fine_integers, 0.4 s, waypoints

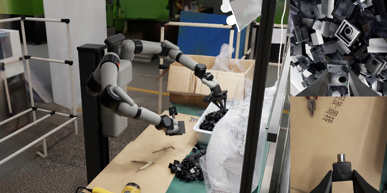R 388 -9 98, -13 80 -59, 95 27 15, 24. L 596 227 172, 42 -3 -91, -79 48 -38, 22. Base. Camera 767 -1520 860, -32 88 -34, 94 34 0
38813,-933,9811,-13422,-19263,-8511,2352,59631,22679,17191,-13945,23803,-3483,2152,0,0,0

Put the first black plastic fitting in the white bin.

38527,-796,9953,-13889,-18400,-8693,0,60873,23236,16696,-13966,23743,-3514,0,-3,2,0
